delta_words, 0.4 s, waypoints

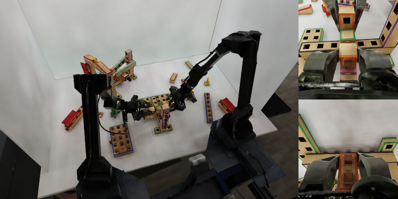R 96 769 586, -48 87 -9, 20 0 -98, 31. L 5 757 566, 87 47 16, 18 0 -98, 31. Camera 828, -1 76 65, 100 1 0

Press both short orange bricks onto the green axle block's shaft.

R left 11 up 1 near 4 ccw 3 tipleft 1 close 31 L right 15 up 2 near 3 ccw 2 close 31
